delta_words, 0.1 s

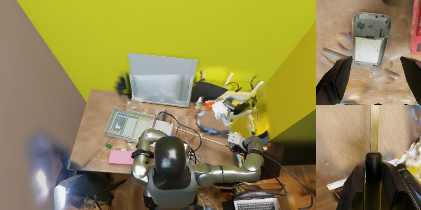R 405 1045 315, -23 97 9, 41 1 91, 18. L 125 1105 288, 7 100 3, -94 5 33, 65. Camera 1156, -2 87 50, 100 2 0

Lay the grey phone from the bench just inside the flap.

R right 0 tipaway 0 close 18 L right 6 up 1 near 4 tipaway 1 cw 4 tipleft 1 open 8
